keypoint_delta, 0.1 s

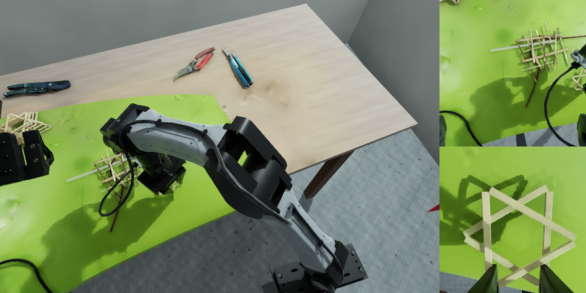R -118 664 261, 19 98 -9, 62 -5 79, 31. L -329 401 195, -12 89 44, 96 -1 27, 98. Camera 717, 0 87 49, 100 0 0

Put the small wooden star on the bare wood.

R507473493481502508476506501 L500500500
